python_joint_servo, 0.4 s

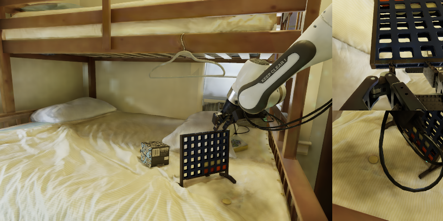R joints -23 14 5 -122 -14 168 16, 665 -210 323, 50 -20 -84, 36 93 -1, 48. Camera 189 596 572, 71 -68 -19, -69 -72 4
arm.servo_j([-0.404, 0.249, 0.085, -2.136, -0.241, 2.940, 0.271])
arm.gripper.move(0.048)

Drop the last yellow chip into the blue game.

arm.servo_j([-0.448, 0.205, 0.145, -2.067, -0.085, 2.709, 0.245])
arm.gripper.move(0.047)
